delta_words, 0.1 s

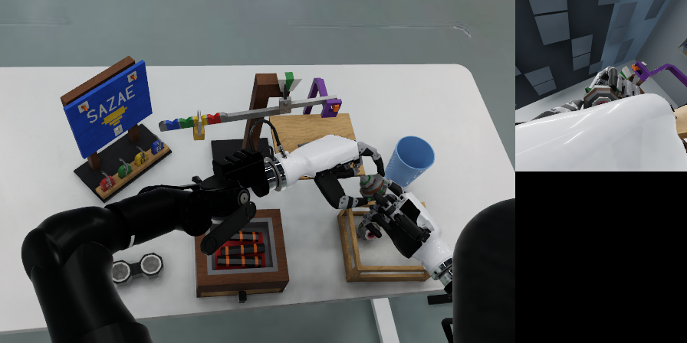R 275 663 375, -63 -63 45, 7 54 84, 47, tips -45 115 187, -45 180 203, -49 123 148, -68 130 137, -88 137 128. L 270 662 376, 87 25 -43, 49 -36 79, 45, tips 36 105 189, 38 185 200, 43 125 148, 65 130 140, 85 134 133. Camera 850, 11 86 51, 99 -13 0

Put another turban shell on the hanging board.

R right 0 tipaway 0 close 47t500501500i499498500 L close 45t500500500i500500500m500500500
